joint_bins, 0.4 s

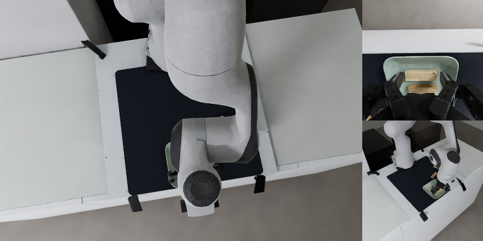R joints 28 14 -17 -148 8 149 -51, 383 66 26, -20 -3 -98, 17 -99 0, 72. Camera 480 46 944, -26 -2 -97, -2 100 -1

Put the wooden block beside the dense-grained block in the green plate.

139 91 129 108 107 114 150 125
